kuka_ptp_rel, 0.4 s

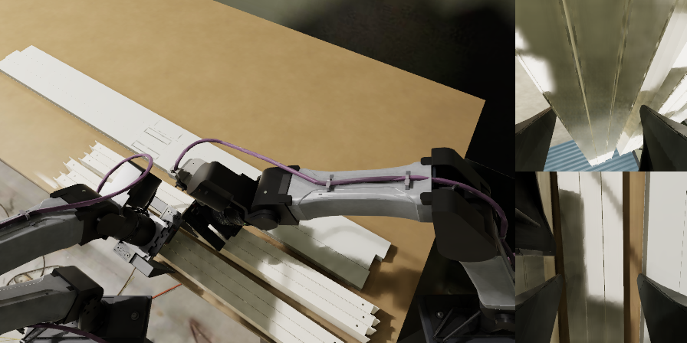R joints 75 127 102 -27 14 14, 174 138 67, 39 50 -77, 82 -56 5, 72. L joints -34 58 25 -39 10 -90, 123 218 39, 16 -32 -93, 78 -53 32, 81. Camera -165 60 747, 57 0 -82, 0 -100 0

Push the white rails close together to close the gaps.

R: PTP_REL {A1 0.00, A2 -4.15, A3 1.42, A4 -5.23, A5 -0.06, A6 -0.16}
R: GRIP(72.2)
L: PTP_REL {A1 -0.41, A2 -9.45, A3 -3.54, A4 0.64, A5 -0.50, A6 -0.29}
L: GRIP(80.9)
